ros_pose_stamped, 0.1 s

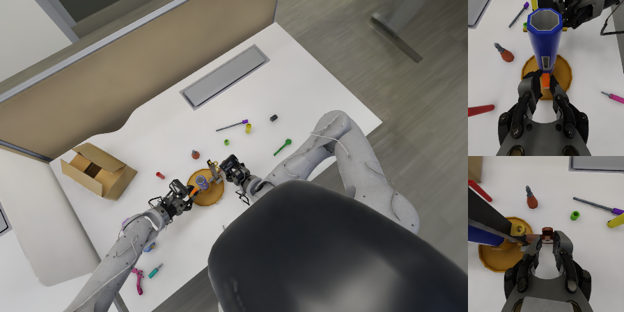R 404 -109 82, 86 12 -49, 13 -99 -1, 22. L 392 62 99, 12 -85 -51, -99 -14 -1, 12. Camera 189 17 1007, 24 -18 -95, -61 -79 0
right_pose: {position: {x: 0.4041, y: -0.1094, z: 0.0819}, orientation: {x: -0.863, y: -0.053, z: -0.502, w: 0.037}}
right_gripper: {position: 0.0220}
left_pose: {position: {x: 0.3915, y: 0.0622, z: 0.0993}, orientation: {x: 0.653, y: -0.571, z: 0.377, w: 0.324}}
left_gripper: {position: 0.0125}

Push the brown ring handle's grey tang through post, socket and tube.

right_pose: {position: {x: 0.4033, y: -0.1025, z: 0.0819}, orientation: {x: -0.863, y: -0.056, z: -0.501, w: 0.039}}
right_gripper: {position: 0.0045}
left_pose: {position: {x: 0.3915, y: 0.0623, z: 0.0993}, orientation: {x: 0.653, y: -0.571, z: 0.376, w: 0.324}}
left_gripper: {position: 0.0000}
